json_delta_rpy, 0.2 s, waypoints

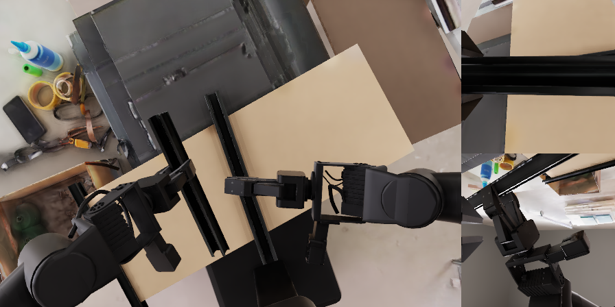R 344 -15 287, 37 92 -12, -1 13 99, 14. L 403 81 199, 27 -49 -83, 10 87 -48, 37. Camera 401 -39 910, 0 2 -100, -33 -94 -2

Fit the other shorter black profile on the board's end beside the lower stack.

{"right": {"position": {"x": 1.3, "y": -1.9, "z": 1.0}, "rotation": {"roll": -0.1, "pitch": -0.2, "yaw": 0.0}}, "left": {"position": {"x": -0.2, "y": 0.0, "z": 0.0}, "grip": 0.00}}
